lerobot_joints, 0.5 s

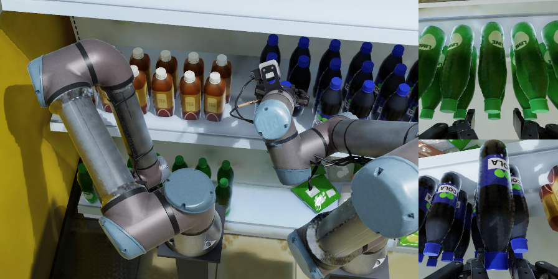R joints 126 -103 150 -182 -125 31, 333 3 748, 81 -14 -57, 17 99 0, 32. L joints 128 -18 131 -72 124 -153, 285 408 252, 84 -7 -55, 8 100 -1, 54. Camera -579 100 1792, 57 6 -82, 11 -99 0
{"right_j1.pos": 126.1, "right_j2.pos": -103.1, "right_j3.pos": 150.2, "right_j4.pos": -182.0, "right_j5.pos": -125.4, "right_j6.pos": 31.0, "right_grip.pos": 37, "left_j1.pos": 127.6, "left_j2.pos": -17.7, "left_j3.pos": 131.4, "left_j4.pos": -72.1, "left_j5.pos": 123.5, "left_j6.pos": -153.3, "left_grip.pos": 61}

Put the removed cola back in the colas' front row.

{"right_j1.pos": 119.7, "right_j2.pos": -105.3, "right_j3.pos": 154.1, "right_j4.pos": -185.5, "right_j5.pos": -122.6, "right_j6.pos": 27.7, "right_grip.pos": 0, "left_j1.pos": 127.6, "left_j2.pos": -17.7, "left_j3.pos": 131.4, "left_j4.pos": -72.1, "left_j5.pos": 123.5, "left_j6.pos": -153.3, "left_grip.pos": 62}
